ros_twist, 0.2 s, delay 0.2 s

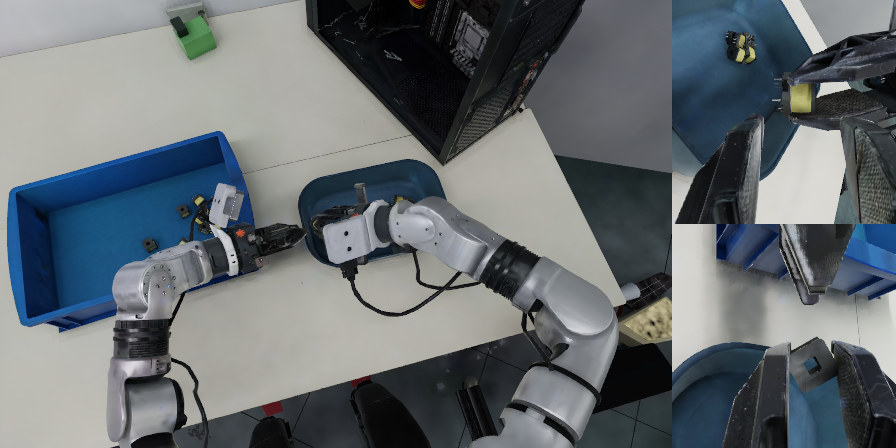R 361 -50 131, 40 72 -57, 83 -1 56, 15. L 358 -12 137, 17 -94 -29, -54 -33 77, 32. Camera 118 -9 761, 35 -9 -93, -25 -97 0

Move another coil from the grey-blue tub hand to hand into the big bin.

right_twist: {linear: {x: 0.000, y: 0.000, z: 0.000}, angular: {x: 0.00, y: 0.00, z: 0.00}}
right_gripper: {position: 0.000}
left_twist: {linear: {x: 0.007, y: -0.027, z: -0.013}, angular: {x: 0.00, y: -0.01, z: 0.00}}
left_gripper: {position: 0.033}
